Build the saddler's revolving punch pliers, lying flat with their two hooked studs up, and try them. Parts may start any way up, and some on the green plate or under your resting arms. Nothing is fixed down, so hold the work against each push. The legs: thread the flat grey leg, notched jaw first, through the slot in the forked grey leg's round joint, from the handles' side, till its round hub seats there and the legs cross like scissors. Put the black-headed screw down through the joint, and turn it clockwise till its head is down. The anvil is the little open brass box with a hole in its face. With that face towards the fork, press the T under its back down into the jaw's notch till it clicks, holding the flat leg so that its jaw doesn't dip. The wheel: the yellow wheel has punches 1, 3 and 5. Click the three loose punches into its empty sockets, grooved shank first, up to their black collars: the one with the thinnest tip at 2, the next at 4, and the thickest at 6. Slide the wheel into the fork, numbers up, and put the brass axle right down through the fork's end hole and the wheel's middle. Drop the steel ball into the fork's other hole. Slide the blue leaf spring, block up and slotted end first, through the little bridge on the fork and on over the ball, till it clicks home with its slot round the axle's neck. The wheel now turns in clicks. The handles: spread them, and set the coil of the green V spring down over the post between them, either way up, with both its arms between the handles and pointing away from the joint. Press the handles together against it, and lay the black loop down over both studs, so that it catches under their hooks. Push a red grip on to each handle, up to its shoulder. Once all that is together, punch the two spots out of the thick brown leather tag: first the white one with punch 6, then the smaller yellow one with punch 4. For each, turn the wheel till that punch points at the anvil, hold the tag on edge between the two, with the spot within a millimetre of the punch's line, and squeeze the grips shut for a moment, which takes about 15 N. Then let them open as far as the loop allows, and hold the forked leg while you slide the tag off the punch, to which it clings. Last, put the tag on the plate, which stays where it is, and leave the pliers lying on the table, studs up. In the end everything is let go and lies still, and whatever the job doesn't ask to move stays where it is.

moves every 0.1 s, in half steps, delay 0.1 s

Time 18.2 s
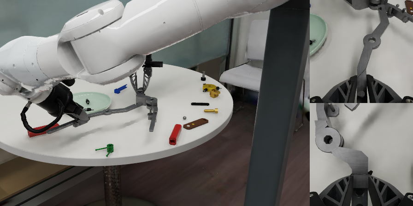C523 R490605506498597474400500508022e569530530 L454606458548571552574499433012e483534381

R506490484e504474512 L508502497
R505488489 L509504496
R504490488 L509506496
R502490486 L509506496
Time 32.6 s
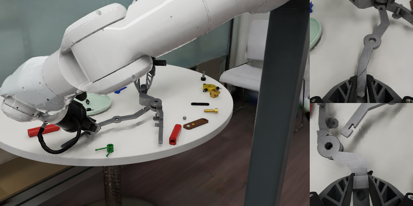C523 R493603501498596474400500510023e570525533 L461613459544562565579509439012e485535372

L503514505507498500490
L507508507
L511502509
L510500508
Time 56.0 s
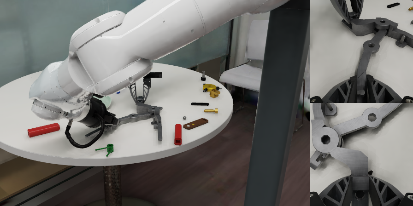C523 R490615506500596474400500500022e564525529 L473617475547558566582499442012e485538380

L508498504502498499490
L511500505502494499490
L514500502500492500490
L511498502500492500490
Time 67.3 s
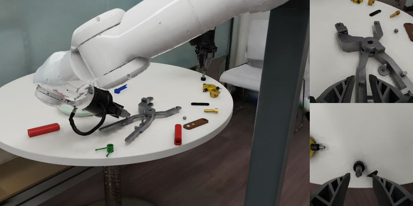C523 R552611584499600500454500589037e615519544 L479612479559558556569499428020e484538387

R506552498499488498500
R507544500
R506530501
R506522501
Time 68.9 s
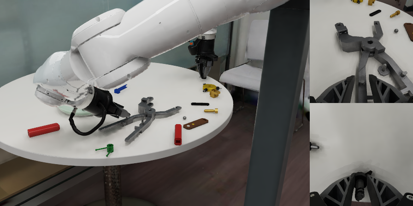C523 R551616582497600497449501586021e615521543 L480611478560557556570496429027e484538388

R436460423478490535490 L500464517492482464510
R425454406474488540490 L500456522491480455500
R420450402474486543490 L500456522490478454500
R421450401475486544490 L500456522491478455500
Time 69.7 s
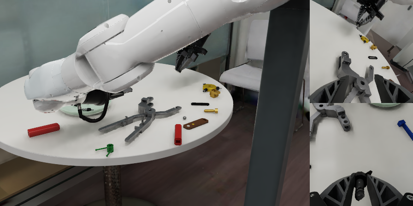C523 R519596544446573458435496576021e623524541 L480594485568524569567440456036e486542391

R422452398474486543490 L500456517490480454500
R423452397471486542490 L499454516490480454500
R422452398472486544490 L500454517491478455500
R422454403474486543490 L500456514491478455500
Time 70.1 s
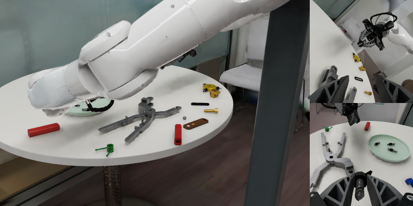C523 R503585522432543440430488570021e617531539 L481585489562508578548417471036e488544387

R424454405473486541490e447570476 L500454514491480455500
R424452405471488542490e437578466 L498454514490480454500
R434460419475490537490 L499460513493482461500
R446468433480492531490 L501468509494486467500
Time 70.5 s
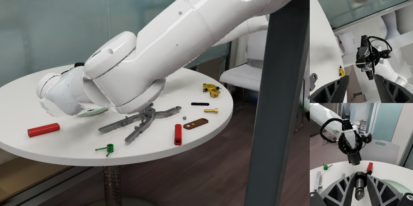C523 R486574501431506428428479566021e607543535 L481575492549495587519403483036e491547379

R470484467491496516490 L501482504497492482500
R491498491 L500492500e497492492
R499502506 L497496500e493490497
R499500506
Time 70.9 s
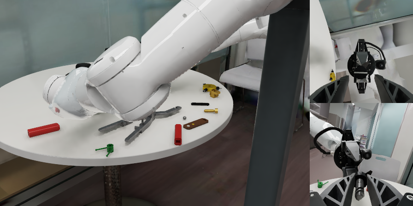C523 R484573498432501427428478566021e602547532 L481574492547493588515402485036e492547377

R501500504 L497496502
L497496502
hold
hold
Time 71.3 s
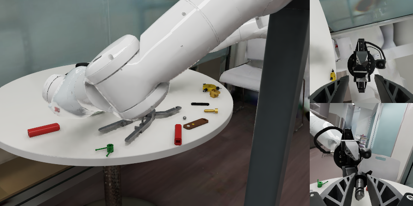C523 R484573498432502427428478566021e602547532 L481574493547493588515402484036e492547377

hold
L505500514
L510500522
L514500524
L512498521500502500500
L513498518
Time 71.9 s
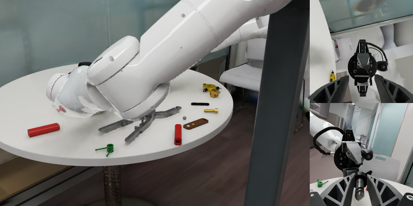C523 R484573498432502427428478566021e602547532 L483574497547493588515402484036e491547379

L509500516e491490511
L506502508e489488505
L505502507
L504500509
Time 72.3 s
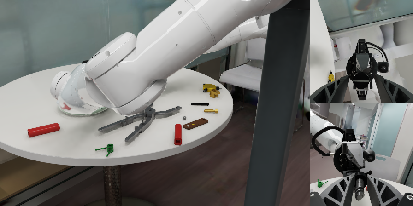C523 R484573498432502427428478566021e602547532 L484574499547493588515402485036e491547381

L506498513
L506498508
L502498503
L501498502500502500464
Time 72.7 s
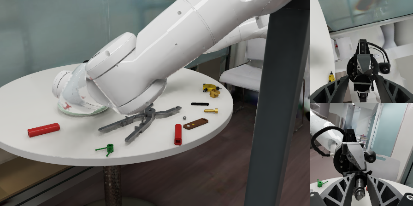C523 R484573498432502427428478566021e602547532 L485574500547493588515402485036e491547381

L501498502500502500464
L501500502500500503477
L503500500498500501480
L502500499500500500480
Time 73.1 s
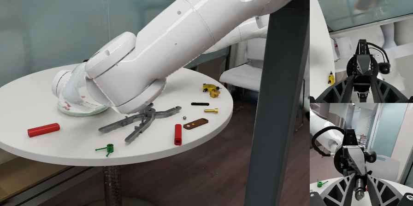C523 R484573498432502427428478566021e602547532 L485574500547494588516402485021e490547381

L502500499500500500480
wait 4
R499500498500500500514
R499500498500500500509
R500500500498500501507
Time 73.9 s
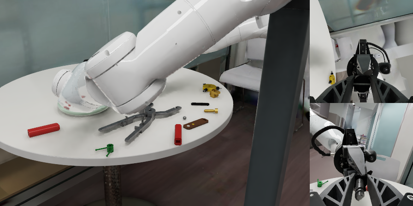C523 R484573498432502427428478566030e602547532 L485574500548494588516402485021e490547381

hold
hold
hold
R507500507
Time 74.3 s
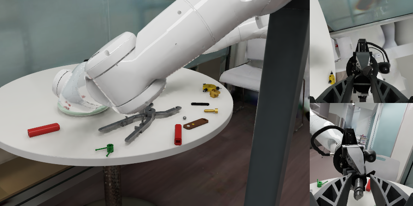C523 R484573498432501427428478566030e602547532 L485574500548494588516402485021e490547381

R514500517
R531500537
R543498548
R535528546513496484508 L505508497505512514490
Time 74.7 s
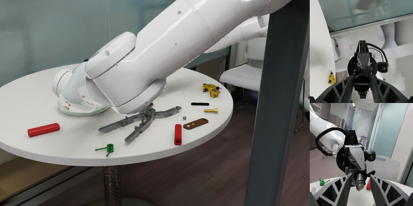C523 R490572504432501426428478566030e604545534 L485574500548494588516402485021e490546383

R522556536524492471508 L509516496508526529490
R519574538534488462505 L510524498508536543490e472466575
R525590543541484454500 L513526498511542551490
R526592548543484453500 L514530495511546554490
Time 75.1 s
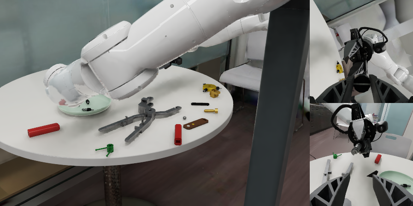C523 R495589512444536425417486555037e602541536 L488578498568504574537411471021e487542394

R525592546542484451500e446484503 L517530496509546552490
R520580540536486458500e444490497 L515530497511546554490
R513562532530490467500 L515530497511546554490
R508534519516494481500 L515528497511546554490
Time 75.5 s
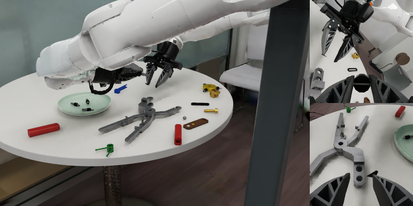C523 R500606520468569435410499544037e593538537 L491585496582529550554433449021e485533410

R501508504504498495500 L514530492511548554490
L512532489509548552490
L515530490511548554490
L516528491511548554490
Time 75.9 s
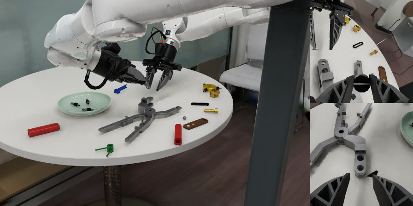C523 R501607520470570436410501543037e591537537 L493593494578557526554459426021e483524417

L515526490512548552490
L512528489512546552490
Re499488506 L512526489512546552490e491436501
Re499486506 L512526486512548552490e493436505
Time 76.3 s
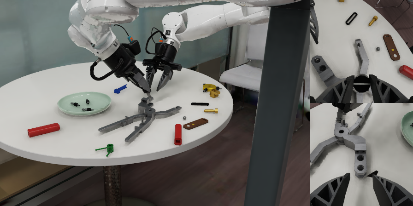C523 R500607520470570435410501543037e590537537 L496599492557582510537485408021e482514418

R502500503 L511526485511548554490
L514522488508542543490
L511518492506534537490
L507510495505518521490
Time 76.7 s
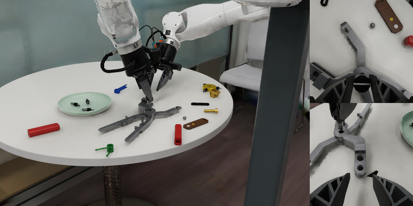C523 R500607520470571436410501543037e590535537 L497604490528596503512500401021e481505419

L506500498501508504490
hold
L496500501
hold
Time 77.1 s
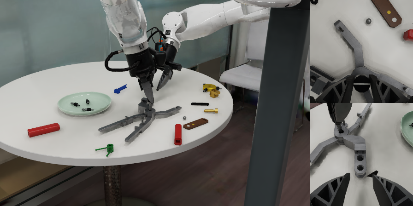C523 R501607520470571436410501543037e590536537 L498604490526596502509500400021e481503419

hold
R495514489
R488524479
R490528475
R496518488
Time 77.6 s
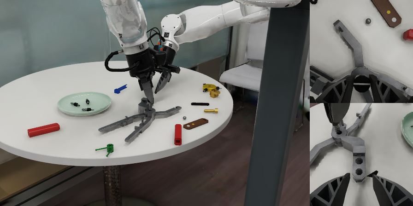C523 R498610517470570436410500543037e589537536 L498605490526596502508500400021e481503419

R499514491
R496516491
R496518488
R498516490
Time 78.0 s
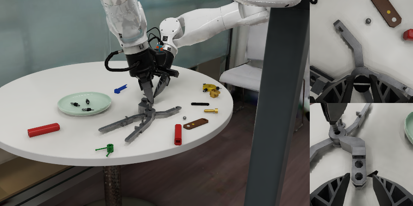C523 R497612515470570436410500543037e588538535 L498604490526596502508500400021e481503419

R498512494
R498512494
R497512492
R500512493
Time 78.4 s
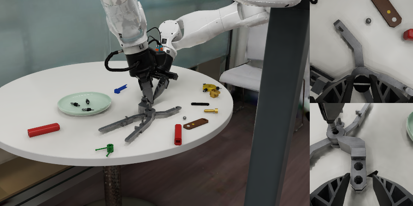C523 R497614514470570436410500543037e587539535 L498604490526596502508500400021e481503419

R502508496
R502506499
R502504499500500500463
R503504500500500500463
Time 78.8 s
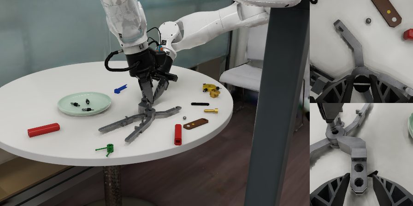C523 R497614513470570436410500543024e587539534 L498604490526596502508500400021e481503419

R503504500500500500477
R503504500500500500479
R503504500500500500479
R503504500500500500478
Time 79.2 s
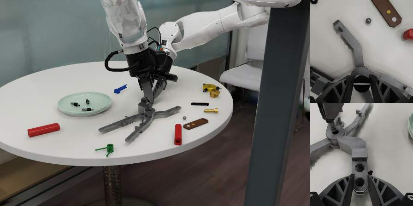C523 R497614513469570436409500543022e587539534 L498604490526596502508500400021e481503419

R503504500
R503504500
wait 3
L498500501500498500490
L497500502499496498490
L498502501
hold
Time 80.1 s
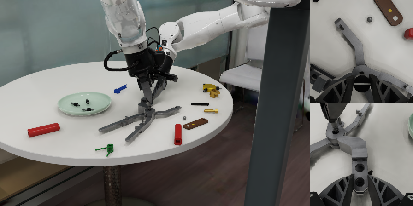C523 R497614513469570435410499543022e587539534 L497604490526597502510500401021e481503420

L506508498
L504514499
L504512499
L503514498
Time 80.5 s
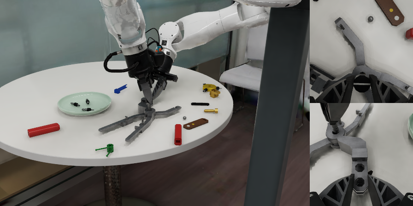C523 R497614513469570435410499543022e587539534 L497605491526596503510500400021e482504420

L500500500
hold
hold
hold
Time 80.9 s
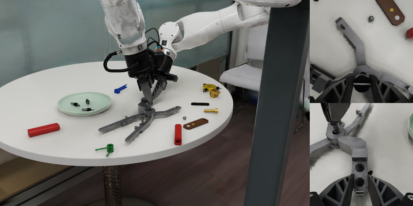C523 R497614513469570435410499543022e587539534 L497605491527596502510500400021e482504420

hold
L503498498
L505498497
L505498494
L504498495
L502498499
